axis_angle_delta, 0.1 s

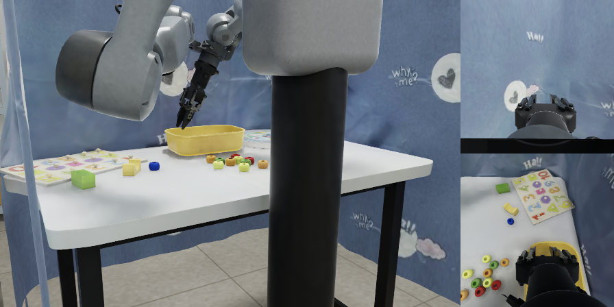R 536 18 93, 3 43 -90, 100 0 3, 41. L 476 315 303, 81 57 -8, 58 -82 0, 39. Camera -556 464 268, 85 -48 -22, -49 -87 0

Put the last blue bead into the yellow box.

right position: -1.8 0.9 2.0; rotation: 0.94 0.34 -0.01 5.6; gripper: 4.1
left position: 0.0 0.0 0.0; rotation: 0.22 0.96 -0.19 0.1; gripper: 4.0
